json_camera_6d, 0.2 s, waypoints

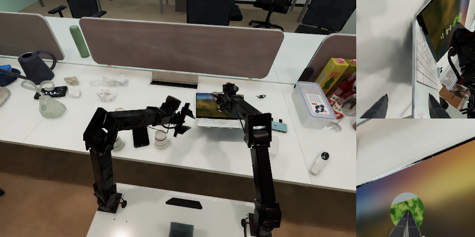R 258 -106 1122, -3 -11 99, 88 47 7, 0. L 67 20 915, 68 16 71, 38 -91 -15, 46. Camera 810, 0 -65 -76
{"right": {"position": [0.258, -0.106, 1.122], "rotation": [0.479, -0.874, -0.085, 0.877, 0.474, 0.075], "gripper": 0.000}, "left": {"position": [0.067, 0.020, 0.915], "rotation": [-0.629, -0.370, 0.683, 0.376, -0.914, -0.149], "gripper": 0.046}}

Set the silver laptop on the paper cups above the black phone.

{"right": {"position": [0.258, -0.072, 1.141], "rotation": [0.473, -0.880, -0.030, 0.881, 0.472, 0.037], "gripper": 0.000}, "left": {"position": [0.067, 0.019, 0.916], "rotation": [-0.629, -0.374, 0.681, 0.376, -0.914, -0.154], "gripper": 0.046}}
